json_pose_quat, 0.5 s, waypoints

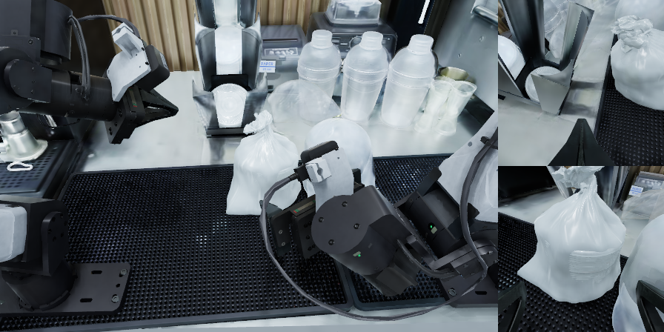R 110 -23 76, 86 44 -26, 48 -87 10, 98. L 210 165 160, 49 -74 -46, -86 -34 -37, 0. Camera -237 51 427, 76 -1 -65, -2 -100 0
{"right": {"position": [0.110, -0.023, 0.076], "rotation": [0.111, -0.760, -0.227, -0.599], "gripper": 0.098}, "left": {"position": [0.210, 0.165, 0.160], "rotation": [0.144, 0.648, -0.555, 0.501], "gripper": 0.000}}

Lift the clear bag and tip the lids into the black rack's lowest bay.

{"right": {"position": [0.115, -0.010, 0.080], "rotation": [0.137, -0.741, -0.146, -0.641]}, "left": {"position": [0.219, 0.131, 0.118], "rotation": [0.165, 0.490, -0.657, 0.549]}}
